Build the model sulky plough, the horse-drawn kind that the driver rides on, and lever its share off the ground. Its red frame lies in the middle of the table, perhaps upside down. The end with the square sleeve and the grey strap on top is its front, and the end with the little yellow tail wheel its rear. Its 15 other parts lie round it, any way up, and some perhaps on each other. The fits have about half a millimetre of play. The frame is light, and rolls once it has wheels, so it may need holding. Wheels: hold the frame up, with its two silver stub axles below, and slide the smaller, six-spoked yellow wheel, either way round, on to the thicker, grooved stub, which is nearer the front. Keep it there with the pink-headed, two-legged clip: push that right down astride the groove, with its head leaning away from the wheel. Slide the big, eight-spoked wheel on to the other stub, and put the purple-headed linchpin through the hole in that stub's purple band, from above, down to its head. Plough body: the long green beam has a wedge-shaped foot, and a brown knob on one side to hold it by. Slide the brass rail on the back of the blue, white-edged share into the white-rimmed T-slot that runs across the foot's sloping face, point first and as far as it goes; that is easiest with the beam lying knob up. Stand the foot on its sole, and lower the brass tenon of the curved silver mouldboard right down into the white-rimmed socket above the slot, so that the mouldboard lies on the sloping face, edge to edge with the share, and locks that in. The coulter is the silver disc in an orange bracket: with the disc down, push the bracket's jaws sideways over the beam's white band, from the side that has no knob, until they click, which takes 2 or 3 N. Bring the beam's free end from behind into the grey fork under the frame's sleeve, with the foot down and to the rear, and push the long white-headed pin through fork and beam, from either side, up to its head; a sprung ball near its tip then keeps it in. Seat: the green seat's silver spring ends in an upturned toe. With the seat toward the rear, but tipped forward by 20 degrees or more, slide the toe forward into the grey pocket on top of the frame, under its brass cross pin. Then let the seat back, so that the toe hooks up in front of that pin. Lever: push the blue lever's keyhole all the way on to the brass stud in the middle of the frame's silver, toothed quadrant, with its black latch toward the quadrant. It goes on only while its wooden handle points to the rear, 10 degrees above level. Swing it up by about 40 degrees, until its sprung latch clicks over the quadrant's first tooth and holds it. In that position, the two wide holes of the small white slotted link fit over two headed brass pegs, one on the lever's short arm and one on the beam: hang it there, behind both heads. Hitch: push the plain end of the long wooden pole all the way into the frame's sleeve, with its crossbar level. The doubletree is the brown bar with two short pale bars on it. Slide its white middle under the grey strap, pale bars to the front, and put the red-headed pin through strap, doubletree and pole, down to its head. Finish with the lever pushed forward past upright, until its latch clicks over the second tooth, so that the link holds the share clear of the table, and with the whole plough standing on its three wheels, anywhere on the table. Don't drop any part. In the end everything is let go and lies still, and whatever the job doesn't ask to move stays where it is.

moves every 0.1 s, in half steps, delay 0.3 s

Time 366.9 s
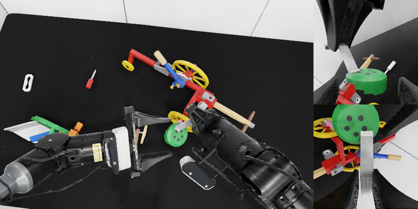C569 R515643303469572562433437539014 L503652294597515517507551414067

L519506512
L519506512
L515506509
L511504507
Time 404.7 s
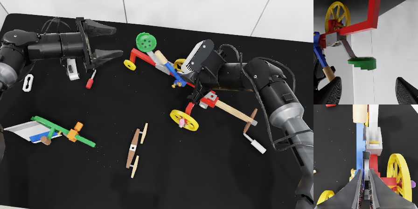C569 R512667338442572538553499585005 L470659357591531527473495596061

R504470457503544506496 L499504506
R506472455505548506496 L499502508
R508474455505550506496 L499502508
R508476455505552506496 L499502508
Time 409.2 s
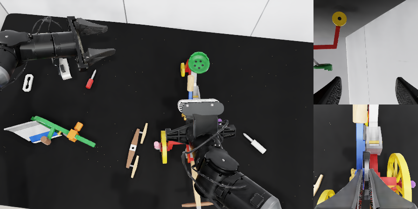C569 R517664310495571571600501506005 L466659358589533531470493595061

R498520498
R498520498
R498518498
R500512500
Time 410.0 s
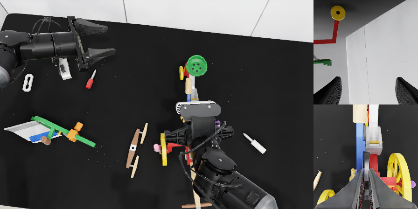C569 R516667310495572570600500507005 L466659358589533531470493595061

R500500500498500500514
R500500500500500500513
R500500500500500500509
R504504498
R504504498
R504504498
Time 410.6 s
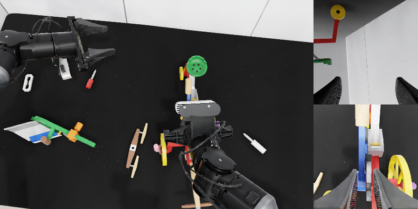C569 R516667310494571570600501508017 L466659358589533531470493595061

R504504498
R502504498
R503492486
R504478476
R506460461
R508446453
R505460465
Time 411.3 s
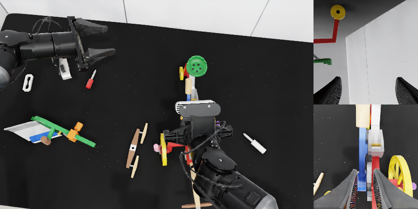C569 R516666310494571570600501508017 L466659358589533531470493595061

R502478482
R501494494
R500498496
hold
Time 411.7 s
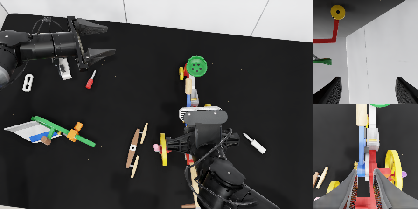C569 R517659304494571570600501507017 L466659358589533531470493595061

hold
hold
hold
hold
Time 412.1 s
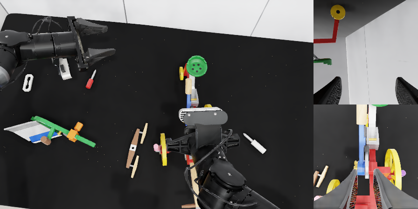C569 R517659304494571570600501507017 L466659358589533531470493595061

hold
hold
hold
hold
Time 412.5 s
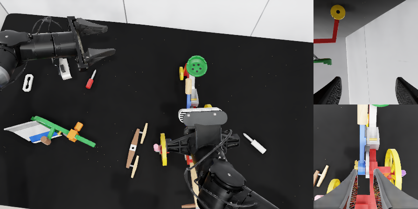C569 R517659303495571570600501507017 L466659358589533531470493595061

hold
hold
R510502499496496498522 L485496493513502509471
R522502498492492497522 L473494486528502517471
R530504499491490495510 L462492481538504525484
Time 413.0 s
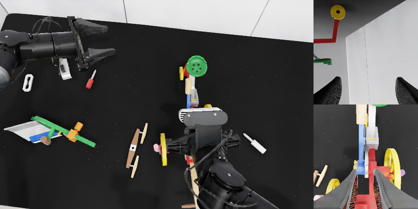C569 R517659303495571570600500507017 L466659358589533531470493595061

R532504499492488497500 L454492482543504526500
R530504497492486497500 L452496482543504528500
R530508495492486497500 L454498480541504530500
R532512497492486497500 L456500478541504530500
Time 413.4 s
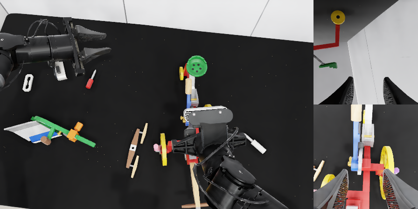C569 R520658303494574567599499511038 L464658355588536533473479594033

R532514497492486497500 L456500478541506530500
R532514497491486495500 L456500476541508532500
R532514497491486495500 L456500476539508532500
R532514497492486497500 L455502474539508534500
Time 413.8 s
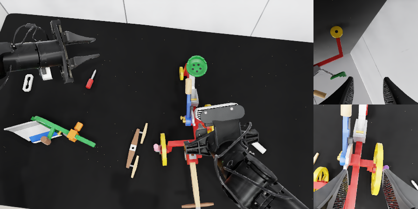C569 R525658302491577563599498517038 L458657351584540538480458589032

R532514495492486497500 L457502472539508534500
R530516495492486497500 L457504472539510534500
R530516497494488497500 L459504472537510535500
R532520497492488497500 L459506470537510535500
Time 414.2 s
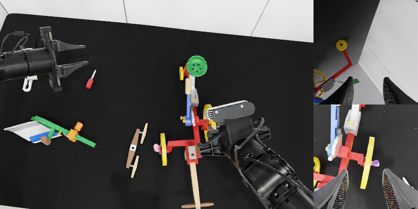C569 R531659301488581558597496525038 L451657346578545543495436576032

R534522497492488497500 L461508468536510537500
R534524495492488497500 L461508468536512537500
R533524493490488497500 L461510468534512537500
R533524493490488497500 L461510468534514539500
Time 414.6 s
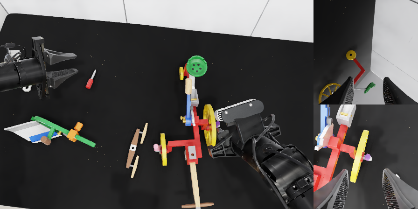C569 R535660301486583554595495532038 L446657341573548548509423563032

R533526493490488497500 L463512465534514539500
R533530493489488495500 L465512465532514539500
R533534493489488495500 L464514463532514539500
R533536491487490495500 L464516463530514539500
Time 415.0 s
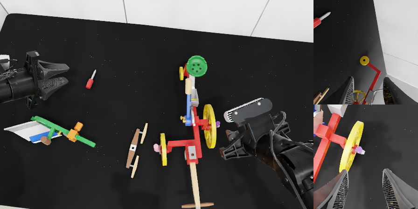C569 R541662301483586549592495540038 L440658334567553552531416545032

R535540491487490495500 L466516463530516541500
R535542491486488495500 L468518463528516542500
R533544491486488495500 L468518463528518542500
R533548491486488495500 L468520463526518542500
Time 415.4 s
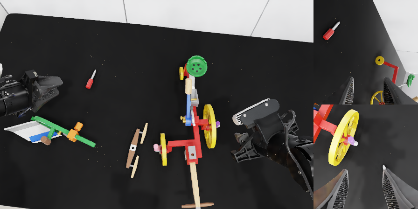C569 R546664300482587545589494546038 L437660328562556555548417529032

R533550493486490495500 L470520463526518542500
R533552493486490495500 L470522461526518542500
R533552493486490497500 L470522461524518542500
R533552489486490497500 L472524460524520542500
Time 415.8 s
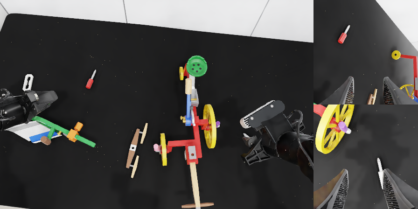C569 R552669299482590539584494553038 L432662320555560558569428509032

R531550489486490497500 L472526462522520542500
R531552489486490497500 L474526462522520542500
R531552489486490497500 L474528462520520544500
R531552489486490497500 L476528460518520544500
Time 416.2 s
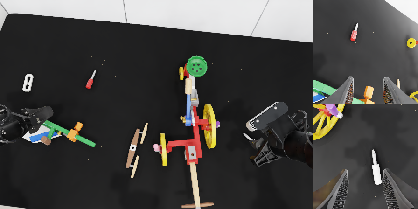C569 R557674299482592535581494558038 L429665314549562561581442494032

R531552489486492497500 L476530460518520544500
R529550489486492497500 L479528464516520541500
R525546490488494499500 L479526470513518535500
R521540490488496501500 L482522476511514531500
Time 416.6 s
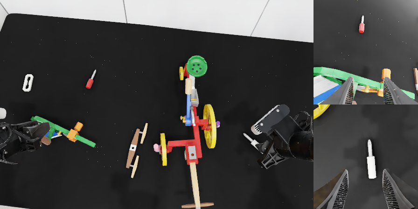C569 R562680298482594528576495565038 L426670306542566563591466476032

R513532491490498501500 L487514485508510521500
R511528491492498501500 L487512489506508518500
R509526491492500501500 L487510489503506516500
R511528491492500501500 L489512487503506516500
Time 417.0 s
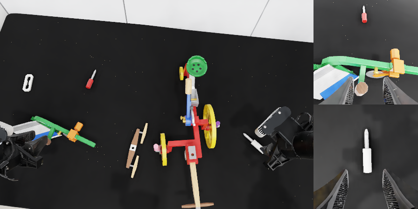C569 R566685297482596523573497568038 L425674300537568564592484464032

R511530489492500501500 L489512487503506516500
R513530489492498501500 L489514487505506516500
R513528491492498501500 L489512489505506516500
R509524493494500503500 L489508493503504512500
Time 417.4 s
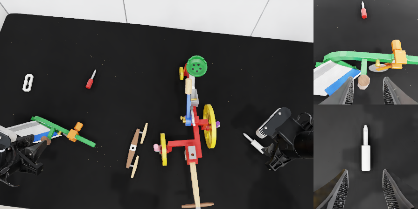C569 R567686297482596522572497570038 L424675298535569564591491460032

R505520493494502503500 L490504499501502508500
R501518494494504503500 L492502501
R501518494494504503500 L492502501
R501516494496504502500 L492500503
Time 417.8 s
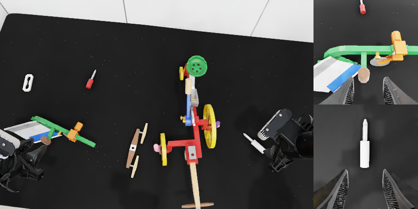C569 R569688297482596520570498572038 L423677296533569564590498456032

R501516494496504502500 L492500503
R501514494 L494500503
R502508498 L496500502
R502504502 L496498502
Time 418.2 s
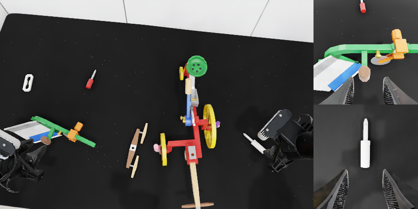C569 R569689296482597519570499572038 L423677296532570564590499456032

hold
hold
hold
hold
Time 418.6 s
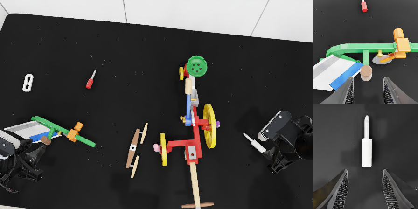C569 R569690296482597518571500571038 L422677296531570564590500456032

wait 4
R496518502 L505516510502500498500
R494534505 L510530517
R495540507 L510536519
R494528505 L507530511
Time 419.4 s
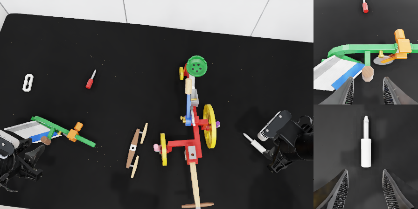C569 R569690296482597518571500571038 L422677297531570565590501457032

R492522505 L507526509500496498500
R492520505 L509526509
R492520505 L509526509
R492518505 L507524507
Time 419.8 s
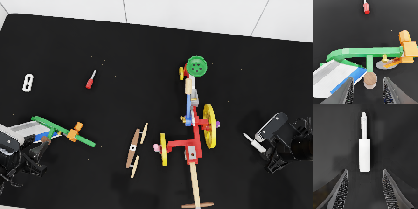C569 R569696296482597518572500569038 L423680300531568566590502457032

R490516505 L507522505
R490516505 L507522505
R490516505 L509522505
R492512503 L506520501
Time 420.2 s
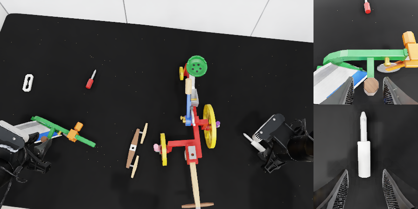C569 R569699297482597518572500569038 L424683302530568566590501457032

R494508503 L506516497
R494502501 L504512496
R494500501 L505510493
R494500501 L505510493
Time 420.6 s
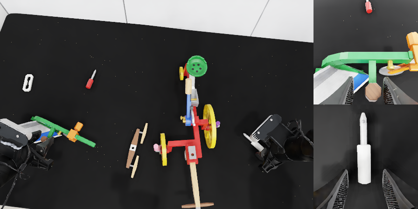C569 R568701298482597518572500569038 L424685304530568567591502458032

R494500501 L505510493
R496500500 L503510494
L502506496
hold
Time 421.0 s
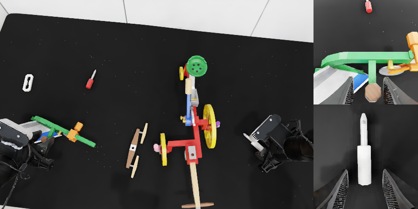C569 R568702298482597518572500570038 L424686304530568567591502458032

hold
hold
R500500500500500500461 L500500500502500500468
R500500500500500500461 L500500500502502500468
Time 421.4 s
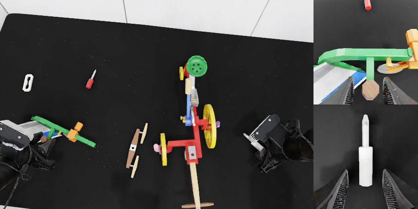C569 R567702298482597518571500570038 L425686303530569566591501458032

R500500500500500500477 L498500500500502500483
R500500500500500500488 L500500500500502500485
R500500500500500500488 L500500500500500500485
R500500500500500500488 L500500500500502500485
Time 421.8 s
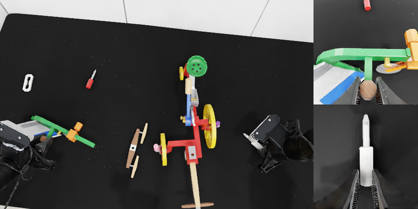C569 R567702298482597518571500570013 L425687303530569566591501458016

hold
hold
hold
hold
R500486500 L500480500
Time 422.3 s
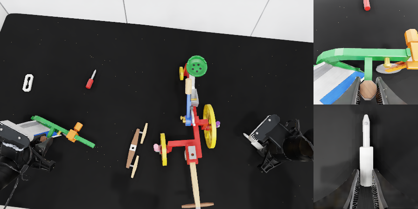C569 R567702298482597518571500570013 L425687303530568566591501458016

R500472500 L500460500
R498460498500498500490 L514446521500508500490
R496448500 L530434543504518500490
R481446494504488498490 L544436564508526499490
R467448487506482495490 L555446569508530499490
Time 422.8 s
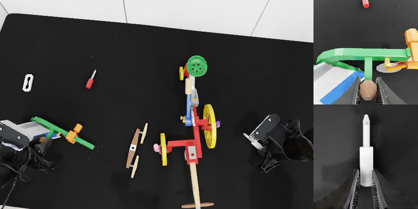C569 R567701298481597518571501570013 L425686302531571564590500457016

R460452484508480495490 L556456565506530499490
R460454480508478495490 L560460563506530499490
R461456473506478495490 L566464562506532499490
R463460469506478495490 L568464560508530499490
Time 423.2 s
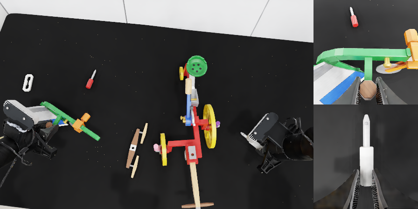C569 R563694297481596519566499575013 L431679311540571558583499444016

R465464465504478496490 L574468557508530499490
R467466465506480495490 L577470555508530499490
R466466463506478495490 L579472553508532499490
R473472470506478495490 L583476548508532497490
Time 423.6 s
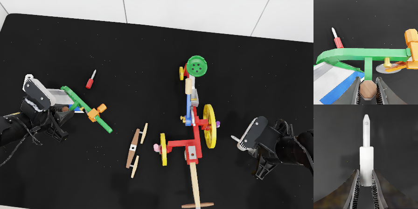C569 R556687294480596521556494583013 L441678320550571549572498431016

R480480478506478495490 L586480544508530497490
R482486484506478495490 L588480542508530497490
R491490487504484496490 L561476528508522499490
R493494495504484496490 L563478524510522499490
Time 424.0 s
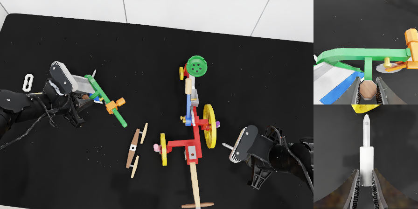C569 R550683290479595522546490588013 L452678327557572541560497420016

R494496499506482495490 L572482523510522497490
R492498503506478495490 L589484526508526497490
R494498503506484497490 L566478518508520497490
R495500507506484497490 L566480514508520497490
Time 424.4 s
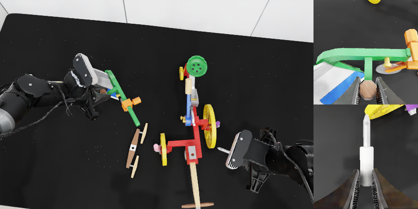C569 R548682288478595521538488592013 L463681331561572531548497413016

R491502509508484497490 L574484513508522495490
R487502509508480497490 L588488514508524495490
R491502507506486499490 L567482510508518495490
R489504509506482499490 L568482502508514495490
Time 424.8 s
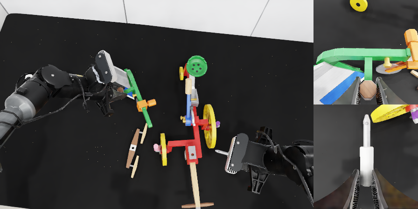C569 R547682288477595521527485595013 L474684334565573523537497407016

R483506512508476497490 L574488495506514495490
R479506512510470497490 L579490491506510495490
R479506514512468497490 L577492487506504495490
R479506514512472497490 L558492474
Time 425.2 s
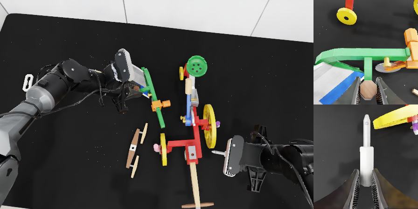C569 R545683290476595522516481597013 L485686335567572516526498403016

R481506512510478497490 L543492466
R487504507506488497490 L526492473
R488504505502494500490 L521492470
R490506503 L521492468
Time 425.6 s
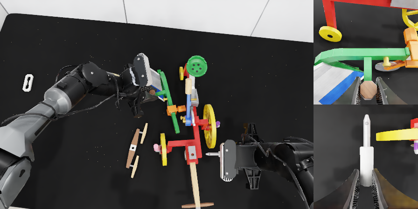C569 R541684291474594523498476597013 L495687332568571515521500402016

R490506505 L521492464
R488506505 L523492468
R488506503 L525492471
R490504503 L522492478
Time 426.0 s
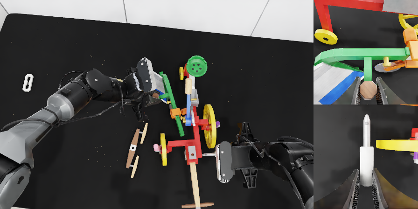C569 R540685292473594523494475596013 L497687330568571517523501403016

R492502503 L518492480
R494502501 L516492480
R494502501 L514492479
R492500501 L514492477
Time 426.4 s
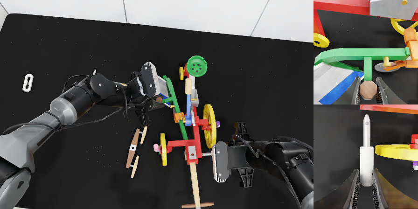C569 R538686292473593523493474596013 L499687328568571517523501403016

R496500500 L512492479
L510492481
L510492483
R502500504 L510492483
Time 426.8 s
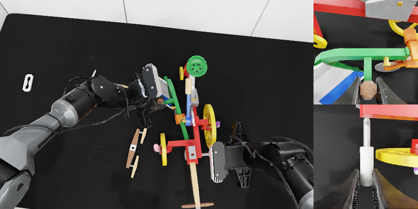C569 R536686292473593523493474596013 L500687327568571517523501403016

R502500504 L510492483
L511492485
L509492487
L505492493
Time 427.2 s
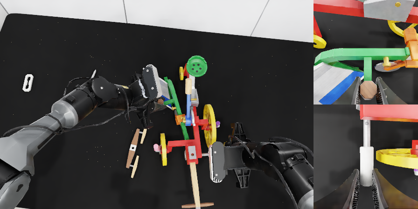C569 R536686292473593523494475597013 L501687326568571517523501403016

L502492500
L500494502
L500494504
L500494504
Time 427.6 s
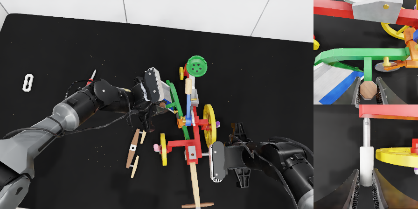C569 R536686292473594523494474597013 L502687324569571516522500403016

L498494504
L498494504
L500494504
L500496504
L500496504
L498496502
L500494498498504500490
L501496494496508498490
L502494496496506498490
L500496502
L501498506
L501498508
